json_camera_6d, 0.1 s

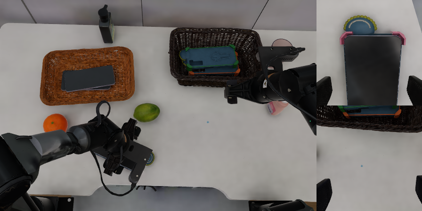R 225 -34 731, -14 3 99, 99 -5 14, 98. L -92 137 856, 12 35 93, -41 87 -27, 89. Camera 907, 1 -35 -94
{"right": {"position": [0.225, -0.034, 0.731], "rotation": [-0.059, -0.998, 0.026, 0.988, -0.054, 0.141], "gripper": 0.098}, "left": {"position": [-0.092, 0.137, 0.856], "rotation": [0.905, 0.349, -0.242, -0.408, 0.871, -0.273], "gripper": 0.089}}

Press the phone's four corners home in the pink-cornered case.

{"right": {"position": [0.225, -0.034, 0.731], "rotation": [-0.059, -0.998, 0.026, 0.988, -0.054, 0.142], "gripper": 0.100}, "left": {"position": [-0.094, 0.130, 0.834], "rotation": [0.908, 0.397, -0.135, -0.419, 0.846, -0.331], "gripper": 0.047}}
